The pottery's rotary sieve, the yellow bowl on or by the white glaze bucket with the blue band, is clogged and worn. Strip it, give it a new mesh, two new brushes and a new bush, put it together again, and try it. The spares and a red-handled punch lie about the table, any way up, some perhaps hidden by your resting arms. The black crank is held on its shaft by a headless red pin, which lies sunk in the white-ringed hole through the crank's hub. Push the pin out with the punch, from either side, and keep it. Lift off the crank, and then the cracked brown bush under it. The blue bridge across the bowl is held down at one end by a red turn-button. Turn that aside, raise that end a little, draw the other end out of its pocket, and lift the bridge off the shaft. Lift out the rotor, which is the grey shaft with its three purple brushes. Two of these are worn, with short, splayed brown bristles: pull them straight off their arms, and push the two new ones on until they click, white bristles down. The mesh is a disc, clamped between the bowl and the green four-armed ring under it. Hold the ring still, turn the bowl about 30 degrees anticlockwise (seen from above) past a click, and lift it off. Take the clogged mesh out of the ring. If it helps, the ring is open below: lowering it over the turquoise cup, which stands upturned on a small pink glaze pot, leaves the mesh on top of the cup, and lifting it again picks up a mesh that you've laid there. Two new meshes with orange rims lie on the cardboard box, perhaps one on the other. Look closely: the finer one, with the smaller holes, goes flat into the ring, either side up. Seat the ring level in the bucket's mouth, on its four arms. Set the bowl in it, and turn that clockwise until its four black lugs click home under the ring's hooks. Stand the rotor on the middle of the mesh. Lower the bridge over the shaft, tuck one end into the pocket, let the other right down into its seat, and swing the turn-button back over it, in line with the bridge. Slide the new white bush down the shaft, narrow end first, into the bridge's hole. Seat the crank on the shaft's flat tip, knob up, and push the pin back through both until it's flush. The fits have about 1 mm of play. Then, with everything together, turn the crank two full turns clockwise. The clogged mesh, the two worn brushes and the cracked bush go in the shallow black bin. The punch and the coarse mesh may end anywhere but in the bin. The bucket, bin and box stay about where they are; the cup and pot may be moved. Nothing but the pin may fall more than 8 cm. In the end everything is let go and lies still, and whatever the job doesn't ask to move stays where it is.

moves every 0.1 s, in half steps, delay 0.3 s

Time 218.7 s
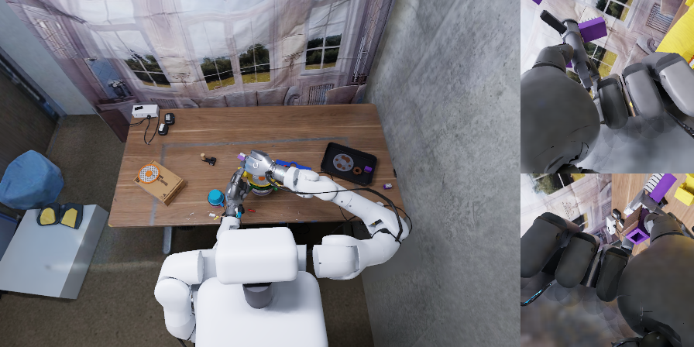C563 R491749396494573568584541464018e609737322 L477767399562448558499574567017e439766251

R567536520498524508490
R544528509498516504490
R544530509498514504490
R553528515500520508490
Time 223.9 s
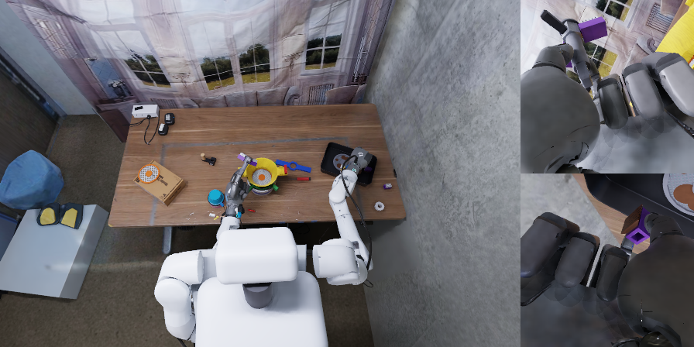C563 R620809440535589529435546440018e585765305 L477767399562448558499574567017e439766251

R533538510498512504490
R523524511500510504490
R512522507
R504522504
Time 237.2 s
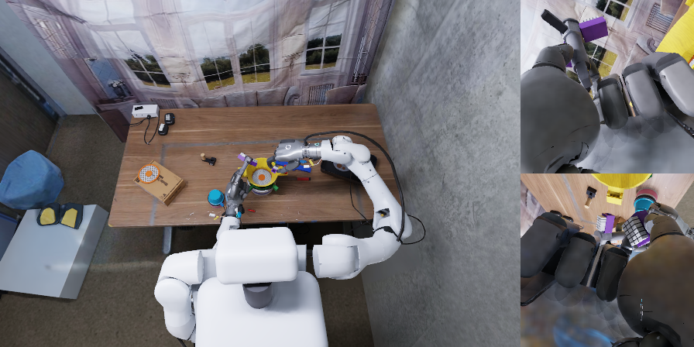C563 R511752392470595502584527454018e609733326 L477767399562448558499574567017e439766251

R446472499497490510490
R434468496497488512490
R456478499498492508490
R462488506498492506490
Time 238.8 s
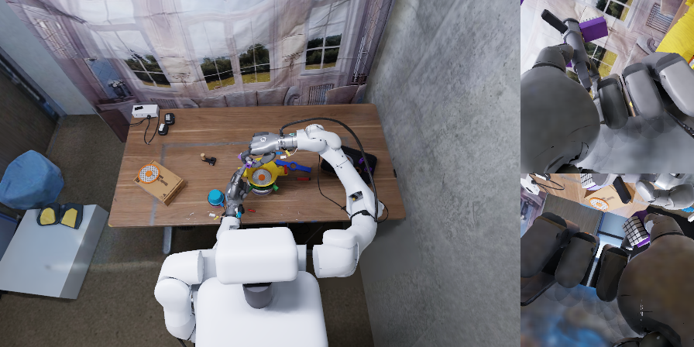C563 R486746394458590492587538467018e591739344 L477767399562448558499574567017e439766251

R498498504
hold
hold
hold
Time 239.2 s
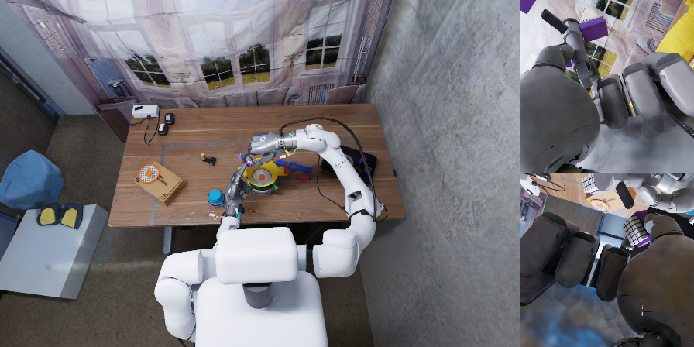C563 R486747395458590492586538467018e590739344 L477767399562448558499574567017e439766251

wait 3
R502506502500502504490
R502512504498504508490
R504512504498504506490
R502510502
R500504504
R500506504
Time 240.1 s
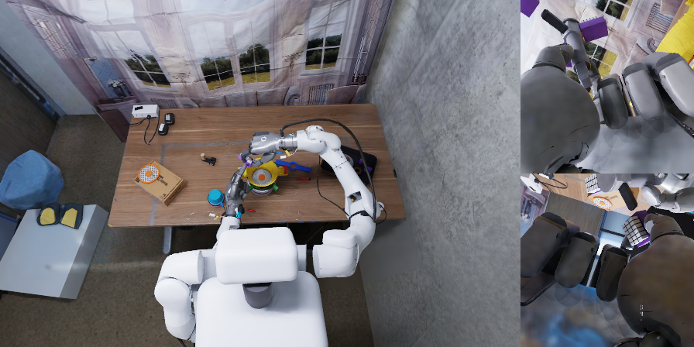C563 R485748396455589493585540465018e590740344 L477767399562448558499574567017e439766251

R502506506
R500506506
R500506506
R500506504
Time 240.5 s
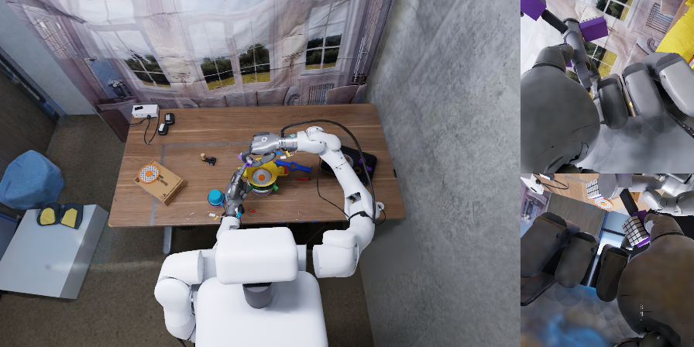C563 R486749397454589493584541465018e590741343 L477767399562448558499574567017e439766251

R500506506
R500504504
hold
hold
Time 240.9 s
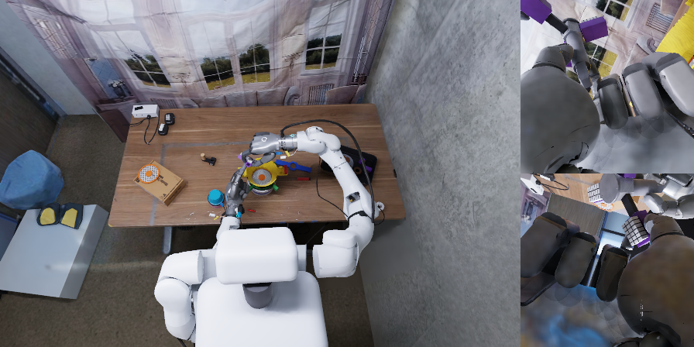C563 R485750398454589493584541465018e589741344 L477767399562448558499574567017e439766251

hold
R500504504
R500508508
R499510512
R499512512
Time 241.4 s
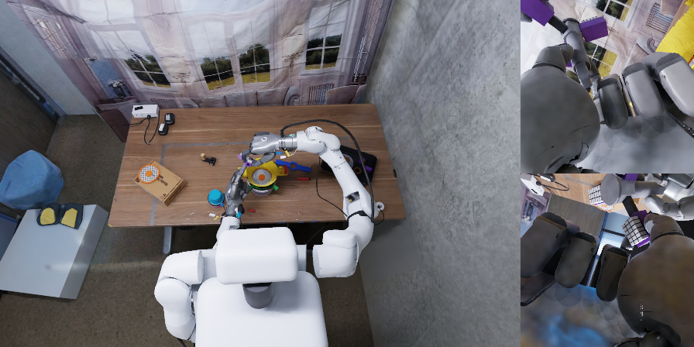C563 R485751398454589493584541465018e588741344 L477767399562448558499574567017e439766251

R499514514
R501514514
R502508508
R500508508
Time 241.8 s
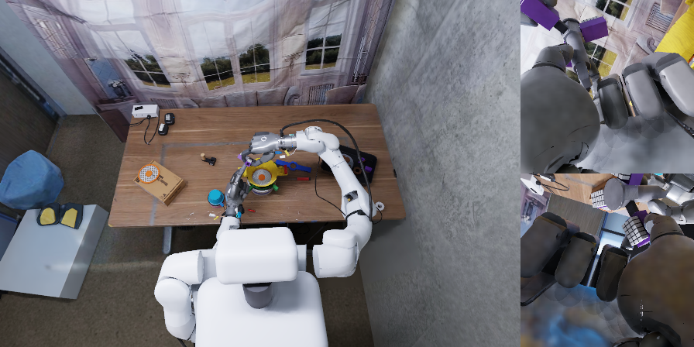C563 R485753400454589493584541465018e587742345 L477767399562448559499574567017e439766251

R499510510
R500508508
R502504504
hold
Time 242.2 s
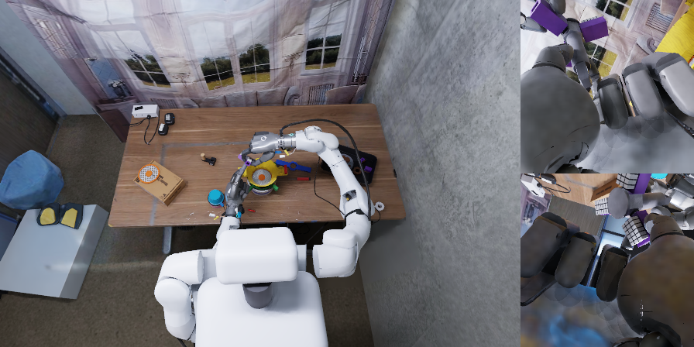C563 R485754401454589493584541465018e586742346 L477767399562448559499574567017e439766251

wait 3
R500502502500500500518
R500502502500500500518
R500502502500502500513
hold
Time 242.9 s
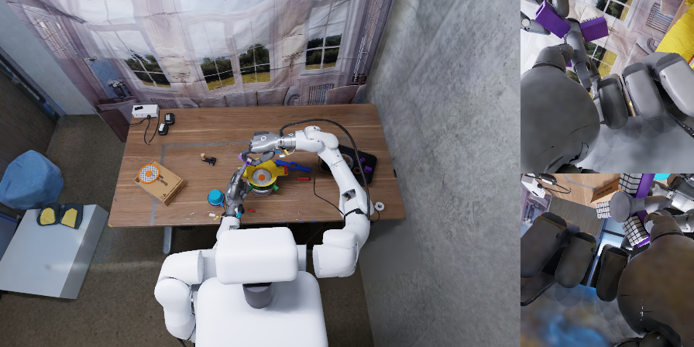C563 R485755402454589493584541465018e585742346 L477767399562448559499574567017e439766251

hold
hold
hold
hold
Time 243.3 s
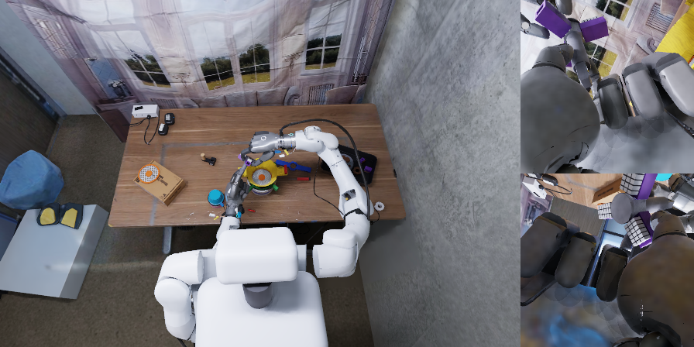C563 R485755402454589493584541465029e585742346 L477767399562448559499574567017e439766251

hold
R512478501
R522456501
R530448500498506498500
R532452494498512496500
R542488504494524494506
R547520519492532494506
